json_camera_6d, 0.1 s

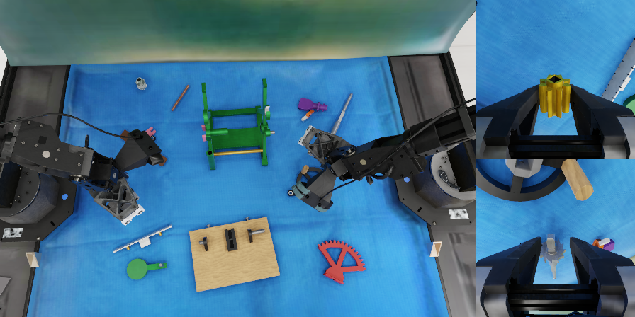R 208 -20 793, -2 -14 99, -84 -54 -9, 29. L -251 85 723, 1 36 93, 65 70 -28, 27. Camera 771, 0 -36 -93
{"right": {"position": [0.208, -0.020, 0.793], "rotation": [-0.547, 0.831, 0.103, -0.837, -0.540, -0.091], "gripper": 0.029}, "left": {"position": [-0.251, 0.085, 0.723], "rotation": [0.758, -0.610, 0.232, 0.652, 0.705, -0.279], "gripper": 0.027}}

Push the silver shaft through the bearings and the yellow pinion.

{"right": {"position": [0.214, -0.023, 0.804], "rotation": [-0.548, 0.830, 0.110, -0.837, -0.542, -0.077], "gripper": 0.031}, "left": {"position": [-0.251, 0.085, 0.723], "rotation": [0.758, -0.610, 0.232, 0.652, 0.705, -0.279], "gripper": 0.015}}
